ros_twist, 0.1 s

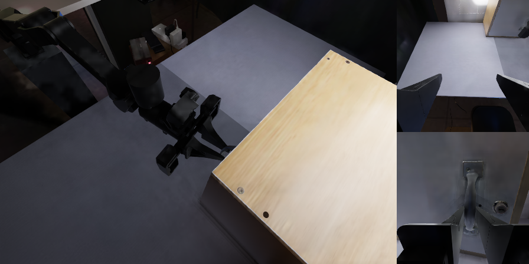R 742 -118 128, 99 17 2, 17 -99 0, 14. L 352 254 264, 74 1 -67, 2 -100 1, 86. Camera 787 -254 458, -29 36 -89, 72 69 5

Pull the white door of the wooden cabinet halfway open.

right_twist: {linear: {x: -0.073, y: 0.013, z: -0.002}, angular: {x: 0.04, y: 0.00, z: -0.11}}
right_gripper: {position: 0.009}
left_twist: {linear: {x: 0.000, y: 0.000, z: 0.000}, angular: {x: 0.00, y: 0.00, z: 0.00}}
left_gripper: {position: 0.086}
